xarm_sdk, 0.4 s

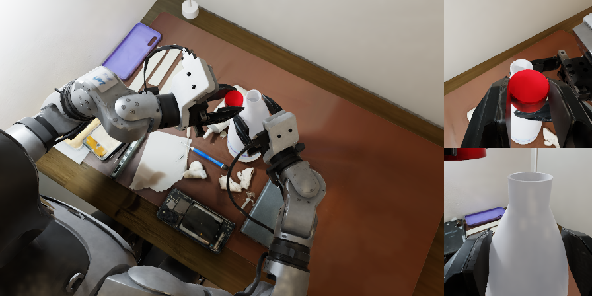R 349 -131 196, 57 82 -8, 82 -57 0, 57. L 318 -110 262, 69 -63 -35, -68 -74 0, 29. Camera 88 -199 755, 29 14 -95, 45 -89 1
right.set_servo_cartesian([348.9, -131.1, 195.5, 176.5, -85.5, 58.7])
right.set_gripper_position(605)
left.set_servo_cartesian([318.3, -110.2, 261.6, 179.4, -69.4, -42.0])
left.set_gripper_position(311)

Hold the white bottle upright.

right.set_servo_cartesian([348.6, -131.0, 191.6, 183.1, -84.6, 51.5])
right.set_gripper_position(173)
left.set_servo_cartesian([337.0, -123.0, 262.1, 180.1, -69.7, -42.3])
left.set_gripper_position(0)
